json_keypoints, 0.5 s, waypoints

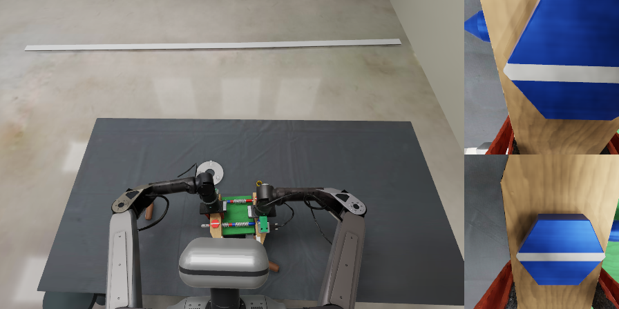R 379 -126 124, -1 0 -100, -4 100 0, 46. L 372 58 113, -25 -12 -96, 4 -99 12, 46. Camera 52 -24 1212, 50 1 -87, -1 -100 -2
{"right": {"points": [380.1, -126.9, 244.3, 380.4, -159.3, 124.2, 377.9, -93.5, 124.5]}, "left": {"points": [401.9, 73.0, 228.1, 373.1, 25.3, 116.8, 370.6, 90.9, 109.0]}}

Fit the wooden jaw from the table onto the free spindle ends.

{"right": {"points": [378.8, -112.9, 242.4, 378.4, -122.3, 122.3, 377.7, -102.3, 122.4]}, "left": {"points": [401.8, 73.2, 228.1, 372.3, 47.3, 114.2, 371.5, 68.9, 111.6]}}
